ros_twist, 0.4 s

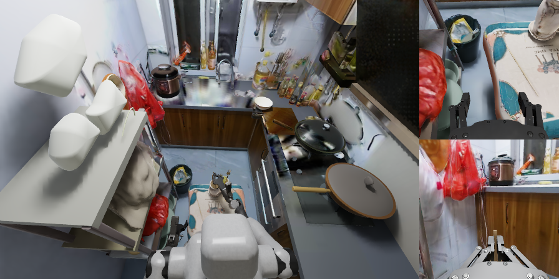R 567 -20 259, 84 50 23, 51 -86 0, 4. L 256 218 185, 80 -12 -58, -13 -99 2, 72. Camera -45 64 1351, 66 -4 -75, -2 -100 3

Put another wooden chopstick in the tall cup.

right_twist: {linear: {x: 0.000, y: -0.002, z: -0.073}, angular: {x: 0.00, y: 0.00, z: 0.00}}
right_gripper: {position: 0.000}
left_twist: {linear: {x: 0.000, y: 0.000, z: 0.000}, angular: {x: 0.00, y: 0.00, z: 0.00}}
left_gripper: {position: 0.072}
